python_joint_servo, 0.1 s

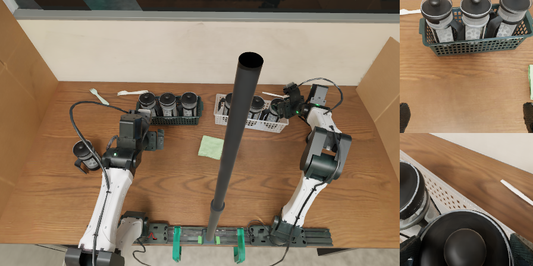R joints -17 116 86 -18 -39 -34, 523 -305 148, 68 44 -58, 54 -84 -1, 71. L joints -6 55 54 -40 0 0, 296 226 249, 75 -5 -65, -7 -100 0, 92. Camera -153 43 979, 53 0 -85, 2 -100 1
right.servo_j([-0.298, 2.031, 1.497, -0.313, -0.681, -0.601])
right.gripper.move(0.071)
left.servo_j([-0.106, 0.960, 0.941, -0.693, -0.001, -0.009])
left.gripper.move(0.092)

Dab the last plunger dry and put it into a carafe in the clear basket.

right.servo_j([-0.298, 2.031, 1.497, -0.312, -0.682, -0.602])
right.gripper.move(0.036)
